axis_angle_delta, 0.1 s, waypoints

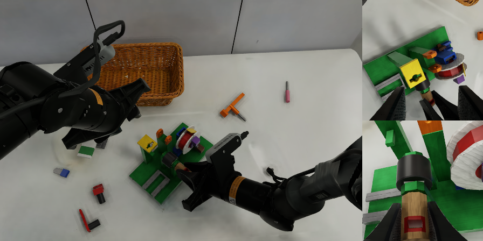R 237 -15 71, 54 70 -47, 68 -69 -25, 20. L 283 95 235, 39 -27 -88, 37 -83 42, 40. Camera -1 15 684, 52 -4 -85, -9 -100 0

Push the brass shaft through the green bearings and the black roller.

right position: 0.4 0.3 0.1; rotation: 0.48 0.74 0.47 0.5; gripper: 0.0
left position: 0.0 0.0 0.0; rotation: 0.37 -0.20 0.91 0.3; gripper: 4.0
